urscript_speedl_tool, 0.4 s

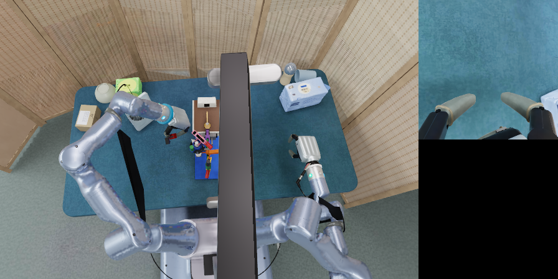R 340 1068 398, -36 87 33, -2 -36 93, 29, tips 3 73 131, 5 125 138, -7 87 84, -25 86 81, -44 91 80. L -149 970 406, -38 85 -35, 77 50 39, 29, tips -1 68 136, 1 121 144, 11 83 87, 29 84 82, 48 90 80. Camera 1253, 0 93 37, 100 1 0

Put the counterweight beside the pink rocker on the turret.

speedl(in_tool([0.000, 0.000, 0.000, 0.00, 0.00, 0.00]), a=5) # right
rq_move(180) # right
set_thumb([0.000, 0.000, 0.000]) # right
set_index([0.000, 0.000, 0.000]) # right
set_middle([0.000, 0.000, 0.000]) # right
set_ring([0.000, 0.000, 0.000]) # right
set_little([0.000, 0.000, 0.000]) # right
speedl(in_tool([-0.041, 0.039, -0.061, -0.22, -0.61, -0.25]), a=5) # left
rq_move(255) # left
set_thumb([0.000, 0.000, 0.000]) # left
set_index([0.000, 0.000, 0.000]) # left
set_middle([0.000, 0.000, 0.000]) # left
set_ring([0.000, 0.000, 0.000]) # left
set_little([0.000, 0.000, 0.000]) # left
